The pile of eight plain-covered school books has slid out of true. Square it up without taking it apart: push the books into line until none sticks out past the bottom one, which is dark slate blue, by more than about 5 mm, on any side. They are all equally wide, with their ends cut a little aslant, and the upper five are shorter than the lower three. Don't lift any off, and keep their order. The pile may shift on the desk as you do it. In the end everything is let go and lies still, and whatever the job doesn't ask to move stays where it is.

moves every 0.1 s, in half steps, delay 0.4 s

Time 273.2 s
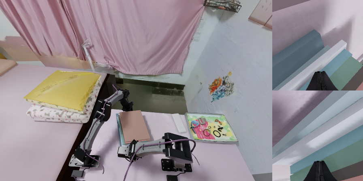C548 R511717312516580558421476556000 L496723377557570458577436497000

R502502444494504500500 L408518572526496505500
R505506434490506499500 L398522582532496506500
R504506419486506497500 L385522590535494508500
R502506433488504498500 L400522584533494507500
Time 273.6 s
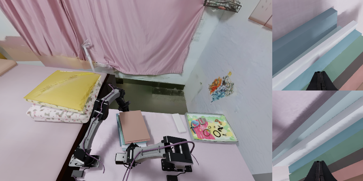C548 R507715305511578562421470553000 L488721376557567453577436502000

R505502461490506499500 L421522571530496510500
R508498484494508500500 L445522555526498511500
R505496491496506501500 L456522549524500510500
R501496492497506501500 L459520547522498510500
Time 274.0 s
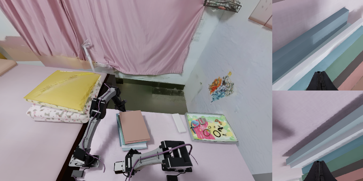C548 R507716296512580559420473553000 L478721381559568456576435501000

R500522494 L459542547520500509500
R499550497 L466562539516500508500
R498574499 L472556526513500506500
R498588499 L480544514515500505500
